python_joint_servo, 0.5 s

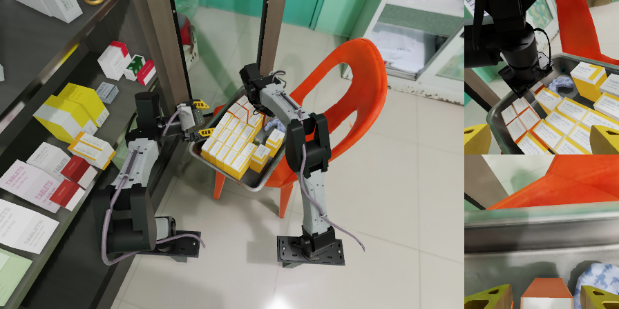R joints 25 131 113 -53 30 54, 504 -91 90, 46 -33 -82, -57 -82 1, 44. L joints 7 75 47 -6 69 56, 324 115 236, 42 -88 -21, -86 -31 -41, 61. Camera -143 35 895, 47 0 -88, 5 -100 2
right.servo_j([0.430, 2.283, 1.966, -0.921, 0.528, 0.946])
right.gripper.move(0.044)
left.servo_j([0.128, 1.301, 0.820, -0.110, 1.199, 0.985])
left.gripper.move(0.061)

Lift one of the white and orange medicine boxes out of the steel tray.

right.servo_j([0.427, 2.285, 1.963, -0.928, 0.515, 0.932])
left.servo_j([0.128, 1.301, 0.820, -0.110, 1.199, 0.984])
left.gripper.move(0.060)
